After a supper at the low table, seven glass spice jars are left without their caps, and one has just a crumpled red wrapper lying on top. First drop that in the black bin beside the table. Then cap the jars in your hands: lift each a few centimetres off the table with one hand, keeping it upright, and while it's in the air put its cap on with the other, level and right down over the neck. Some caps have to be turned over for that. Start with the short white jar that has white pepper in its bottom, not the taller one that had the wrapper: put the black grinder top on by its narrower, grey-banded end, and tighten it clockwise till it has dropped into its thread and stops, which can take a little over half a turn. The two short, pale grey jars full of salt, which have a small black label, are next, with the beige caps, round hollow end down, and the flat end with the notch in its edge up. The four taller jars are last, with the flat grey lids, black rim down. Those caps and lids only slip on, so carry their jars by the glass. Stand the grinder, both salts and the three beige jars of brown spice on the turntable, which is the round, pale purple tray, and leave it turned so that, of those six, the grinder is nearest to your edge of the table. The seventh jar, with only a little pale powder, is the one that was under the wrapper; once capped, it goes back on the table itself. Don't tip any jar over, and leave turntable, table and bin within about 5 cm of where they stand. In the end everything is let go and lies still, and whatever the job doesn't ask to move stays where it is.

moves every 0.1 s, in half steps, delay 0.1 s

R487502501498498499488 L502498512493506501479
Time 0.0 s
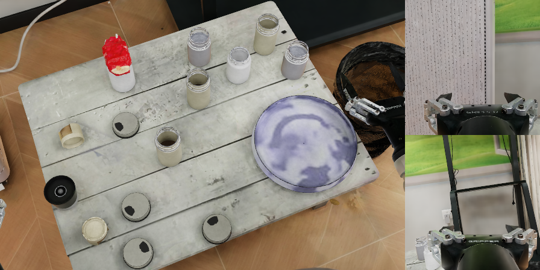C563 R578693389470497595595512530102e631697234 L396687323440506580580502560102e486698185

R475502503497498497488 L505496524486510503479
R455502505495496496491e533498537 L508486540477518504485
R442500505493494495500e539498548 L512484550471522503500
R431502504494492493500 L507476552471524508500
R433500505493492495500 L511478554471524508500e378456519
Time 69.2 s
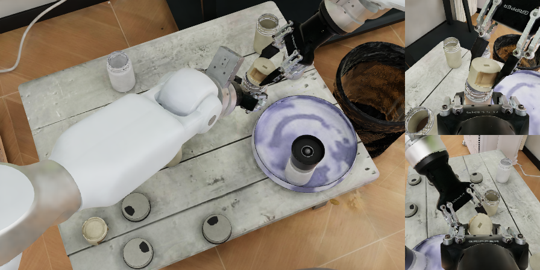C563 R528703389435576490485501599046e639620339 L530718391541574554579501439054e445624284

R490504498e497512501
R490502498
R489500495
R487500495501500492490
R487498495502500484490
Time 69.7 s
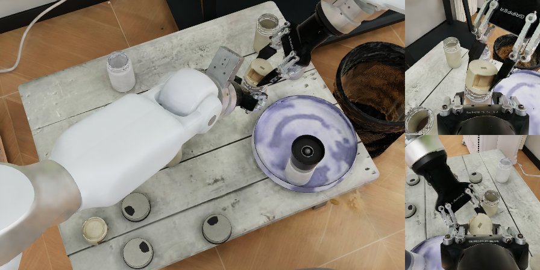C563 R527704389437577490486501599046e638621339 L530718391541574554579501439054e445624284

R485496494504498480490
R487494495505496478490
R487494495505496478490
R485494494503498477490
R487496495501498481490
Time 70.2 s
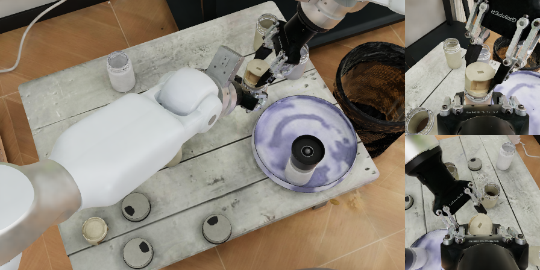C563 R527705389453588493486500599046e631616342 L530718392541573554579501439054e445624284

R487496495502498484490e455460510
R490498494502498490490e465462507
R493502495501496492490
R497506497
R499508497
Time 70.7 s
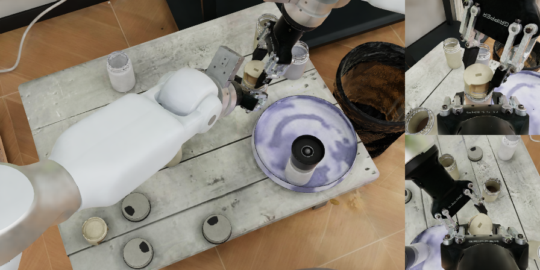C563 R526706389464593494486501599046e623609344 L530718391541573554579501439054e445624284

R501508498e494484500
R501512498e489480500
R501514498
R498510499
R498504499
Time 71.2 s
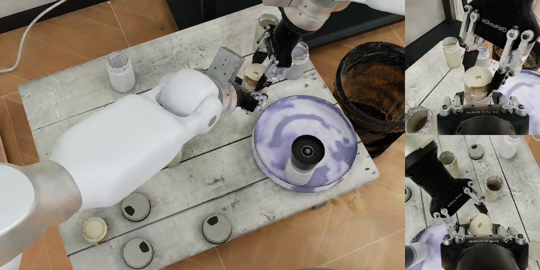C563 R527708389464593494485501599046e621607344 L530718391541574554579500439054e445624284

hold
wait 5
R498500499500500500518
R498500499500500500518
R504484500500500500516
R513468501500500500505e506466491 L499504497
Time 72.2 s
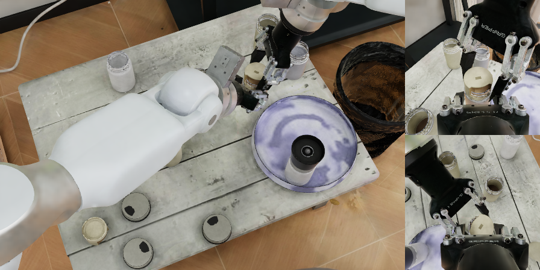C563 R526708389464593494485501599059e621606344 L530717391541573554579501439054e445624284

R520446504e512452487 L500504489500504500490
R527432509 L504504480502510501490
R520442508 L502504479499508502490
R519442508 L503504476499510502490
R518436503 L509504467499516502490
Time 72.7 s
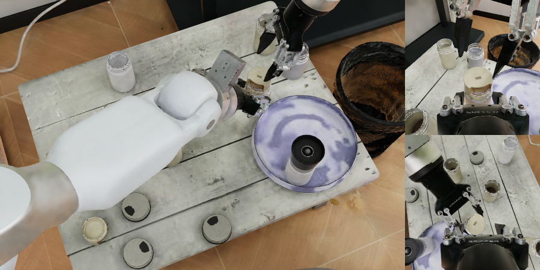C563 R530696389463593493484501599062e624598342 L532717388544573552575501434054e444623284

R515428506e508448481 L508506464499516502490
R510456506e499456487 L510506459499520502490
R509486506 L513504451500524500490
R506500502 L512504449500524500490
L512506449499524502490
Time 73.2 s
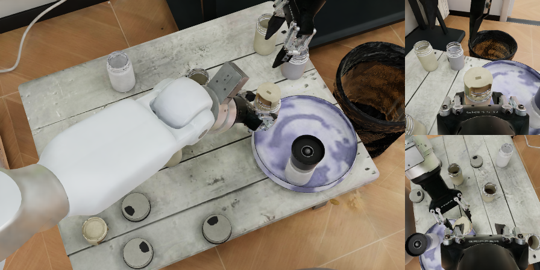C563 R532686389464593493485501599062e624591339 L536717378553573543562502421054e442620282

Re490476494 L513506451499522502490
Re486472492 L512508453499522502490e490504492
R507500505 L503508471497512501490e492510493
L502516484498506499490
L502524484500506500490
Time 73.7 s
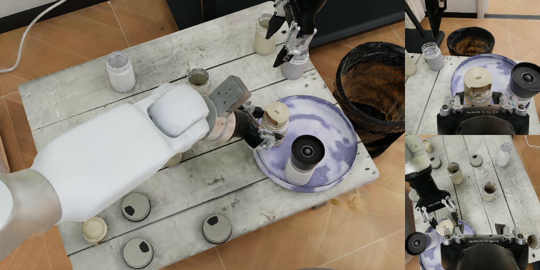C563 R532686390464593494485501599062e623588338 L540718369559573534547502412054e441620281

Re485476494 L499522487
Re483472493 L499522491
R503500503 L500522496
L498522495
L497522497
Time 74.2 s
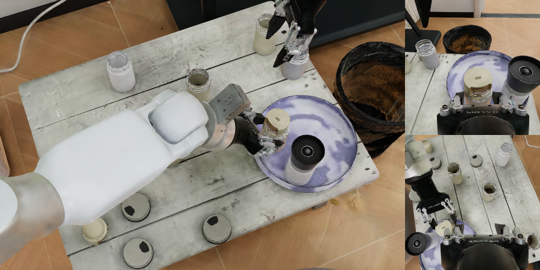C563 R532686390464593494485501599062e621585338 L540722367560573533546502411054e441622281

Re485478494 L498520499
Re483476493 L499518497
R505500504 L497516497
L496516498
L497514497
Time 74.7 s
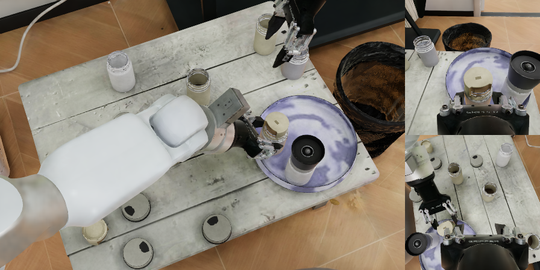C563 R532686389464593493485501599062e619583337 L540725367560573533546502411054e441623282

L499510497
L499506497
L499506497
L499506497
L499506497
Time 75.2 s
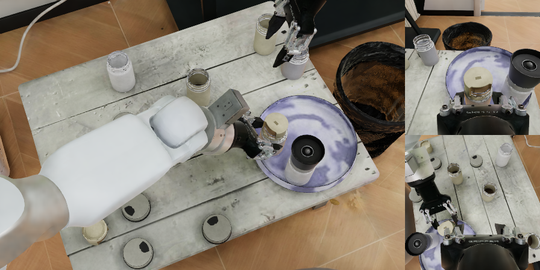C563 R532686390464593494485501599062e619583337 L540726367560573533546503411054e442624282

L499506497
L499506497
L499506497
L499504497
L500504496
L500504496
L499504497
R500500500500500500505 L499504497498502499514
R500500500500500500505 L499504497498500499510
L488490493500500500508
L478468491
R492504493504494500500e490484494 L461450489
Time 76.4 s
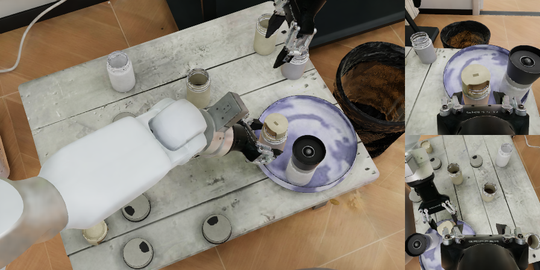C563 R532686390464593494485501599066e619582337 L538725365560573532546502411062e440623280

R486508486509488499500e488480493 L456444482
R490508483507488499500 L466456488
R484512476511480500500 L461460491495494491500
R473518470517472500500 L451458489492490484500
R478514469511480500500 L457466500496492488500e468510457
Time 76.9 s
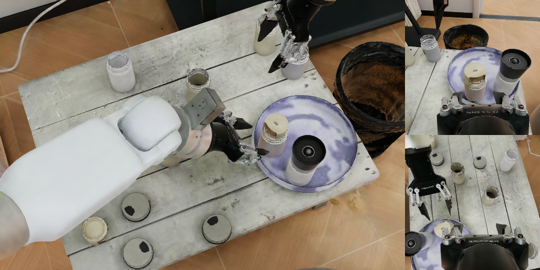C563 R528688386464593499470490595066e617579336 L528716360562572531549496413062e432618272

R474514468511478500500 L465470501497492486500e473516461
R468514468517470500500 L464470498493490480500
R460518454520466499500 L444464499490486477500
R460518456520466499500 L442460500490484477500
R463518457518466499500 L435456500490482477500
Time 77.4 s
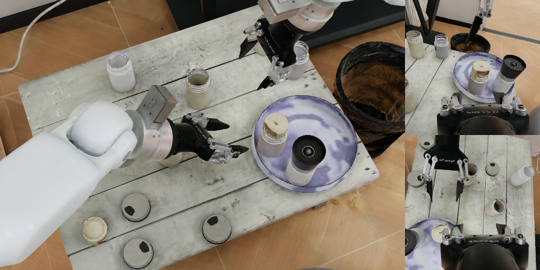C563 R521692380464593504451478584066e615578336 L519710358570564532554482417062e426620262

R465518460517468500500 L434454499491482475500
R476512469513480501500e495504502 L450464501494488483500e481514458
R477514467511480500500 L450466501492488482500e482516458
R470516466515474500500 L447456498491486475500
R476514469511478500500 L445466502494486483500
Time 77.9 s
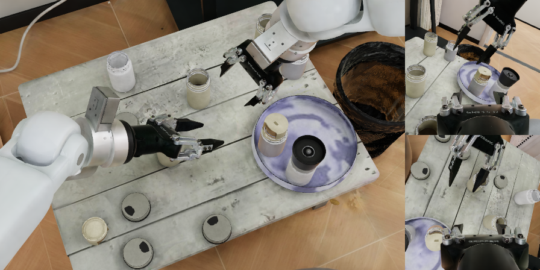C563 R514695373463592509434466567066e611577336 L507701356577553535558464427062e420623251

R477514467511478500500 L446468500492486482500
R472516469515474500500 L446456495490486477500
R479516468512478498500 L446468500492488482500
R480518470512478498500 L446466500492488482500
R475520471515474500500 L441458496490486477500
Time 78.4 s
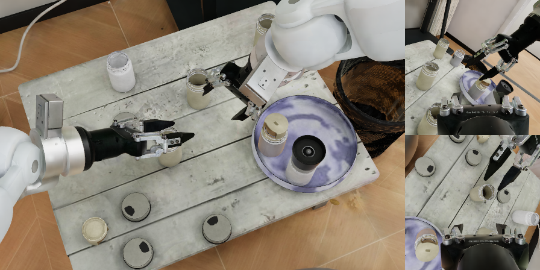C563 R508698367460591513422459548066e606576336 L495693355582543539557448437062e417624242

R480518468512480498500e485508505 L444466501494486483500e491510464
R480518468512478498500e485508505 L446466500494486483500e493510465
R470516466515474500500 L444456495490486477500
R476514469511480500500 L447466498494488483500
R480516468512478498500 L446466500494486483500
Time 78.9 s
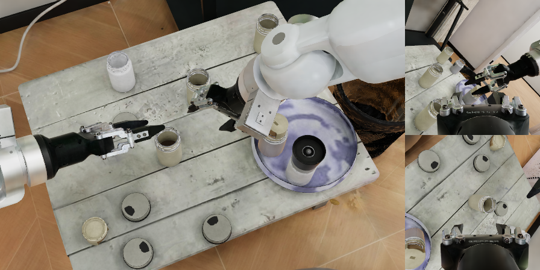C563 R502702361457589516415454525066e601577337 L483685353584531545553432449062e415625234

R475518471515474500500 L441458496490484477500
R480518470512480498500 L445466497493488484500
R480520470513478499500e482516508 L472482499499494493500
R470520468520470499500e479520509 L492488503
R464524455517468500500 L495492502
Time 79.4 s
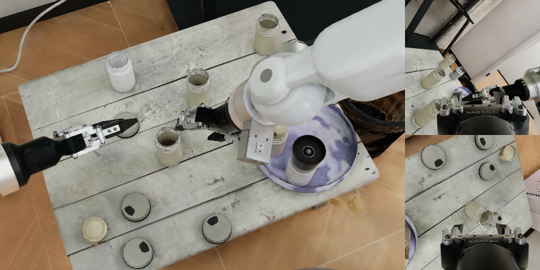C563 R495706355454586520412453497066e593578337 L474680352583524550548423458062e414625230

R462522455519466501500 L495492502
R465522458520466499500 L494490504e500482506
R470526458520468498500e470528510 L494490504e500480506
R467524459520468498500e477536514 L497496503
R465524453517468500500
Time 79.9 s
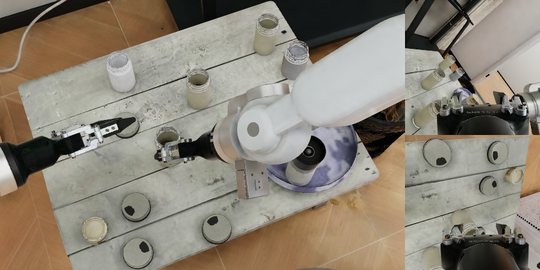C563 R487710347448583521417457465066e585581338 L473679352583524550548423458062e414623230

R462520456519466501500
R467524459520466499500e471532508
R468524461520468498500e480542513
R464522462519470501500 Le501484507
R460520460519468501500 Le501484509
